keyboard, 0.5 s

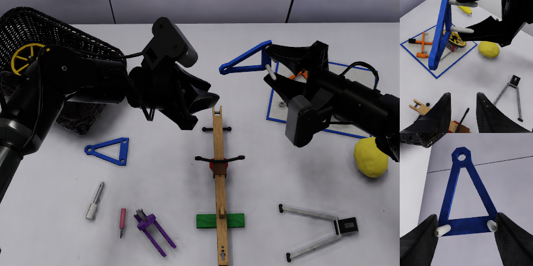R 116 659 405, -75 24 61, -5 -95 31, 49. L 9 658 355, 76 60 23, 45 -23 -86, 22. Camera 931, 0 92 40, 100 0 0

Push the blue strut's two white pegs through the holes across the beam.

R> a10 f3 s15 i1 q4 l2 x43 L> x1
